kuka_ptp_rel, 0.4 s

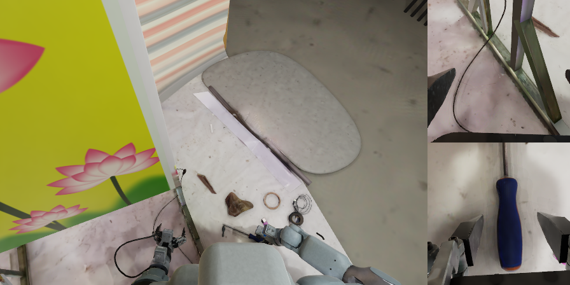R joints -56 37 -28 95 12 -31 -23, 269 -191 44, 13 31 -94, 92 -38 0, 56. L joints 116 -74 -30 -122 -10 14 -3, 290 219 224, 80 -10 -60, -14 -99 -2, 101. Camera 27 60 1549, 46 -1 -89, 1 -100 2

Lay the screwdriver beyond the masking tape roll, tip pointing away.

R: PTP_REL {A1 0.03, A2 2.31, A3 -0.67, A4 -4.31, A5 -0.68, A6 2.40, A7 0.52}
R: GRIP(51.4)
